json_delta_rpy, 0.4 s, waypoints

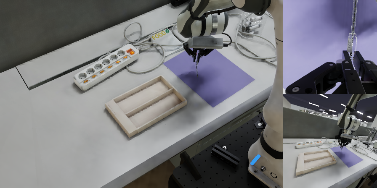R 524 -115 69, 2 1 -100, 58 82 2, 13. Camera -228 680 1115, 53 -35 -77, -56 -83 0

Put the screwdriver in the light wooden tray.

{"arm": {"position": {"x": -50.5, "y": 128.7, "z": 39.1}, "rotation": {"roll": -0.8, "pitch": 1.3, "yaw": -29.9}, "grip": 0.01}}
